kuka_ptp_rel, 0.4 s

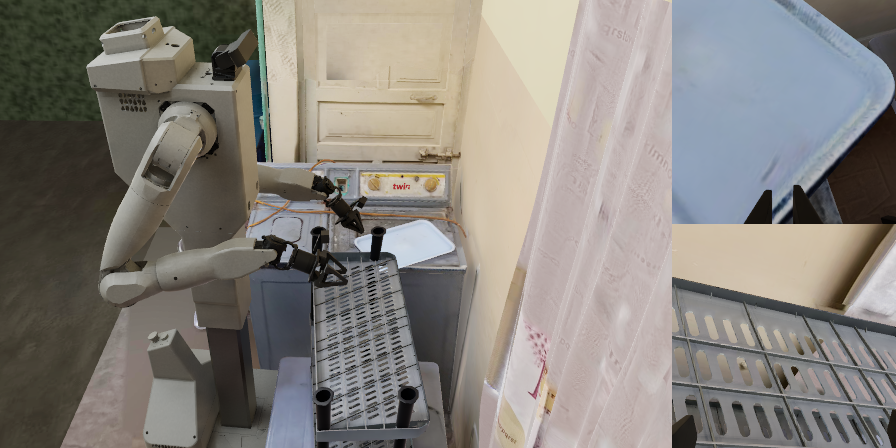R joints 31 -15 0 134 4 -35 -1, 441 -247 600, 94 0 -35, 11 -95 30, 89. L joints -23 18 4 -106 7 38 16, 456 309 371, 68 -17 -71, -24 -97 0, 10. Camera 567 -1598 1704, -9 82 -56, 99 11 0

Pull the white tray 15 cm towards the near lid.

L: PTP_REL {A1 2.20, A2 3.72, A3 -2.55, A4 4.36, A5 0.20, A6 0.94, A7 1.70}
L: GRIP(0.0)
